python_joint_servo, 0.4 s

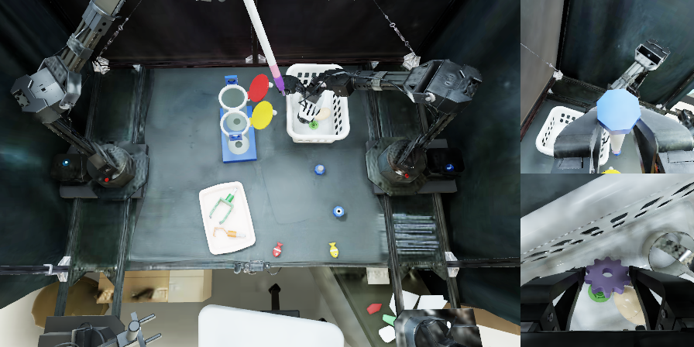R joints -36 6 33 6 41 -15, 190 -171 46, 4 16 -99, 91 -41 -3, 50. L joints 38 2 -32 -43 54 15, 208 3 547, 4 -97 -22, -93 -12 35, 14. Camera -320 -10 1021, 29 0 -96, -1 -100 0
right.servo_j([-0.626, 0.104, 0.578, 0.102, 0.721, -0.254])
right.gripper.move(0.050)
left.servo_j([0.664, 0.037, -0.558, -0.750, 0.939, 0.270])
left.gripper.move(0.014)

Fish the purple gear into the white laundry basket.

right.servo_j([-0.626, 0.133, 0.584, 0.099, 0.704, -0.261])
right.gripper.move(0.060)
left.servo_j([0.664, 0.036, -0.558, -0.750, 0.939, 0.270])
left.gripper.move(0.000)
